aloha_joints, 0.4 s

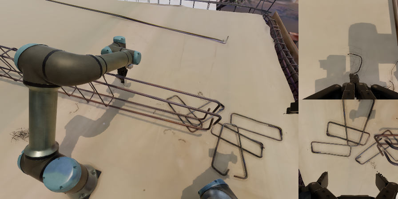R joints 46 -126 108 -94 -70 -41, 378 -405 418, 48 2 -88, -3 100 1, 87. L joints 85 -52 77 -104 -91 -86, 668 424 50, -21 0 -98, -97 14 21, 1. Camera 1 -1 800, 59 19 -79, 30 -95 0
[1.488, -0.909, 1.344, -1.812, -1.591, -1.497, 0.02, 0.797, -2.198, 1.894, -1.640, -1.224, -0.720, 1.00]

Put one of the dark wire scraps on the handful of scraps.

[1.524, -0.961, 1.349, -1.802, -1.594, -1.468, 0.00, 0.797, -2.198, 1.894, -1.640, -1.224, -0.720, 1.00]
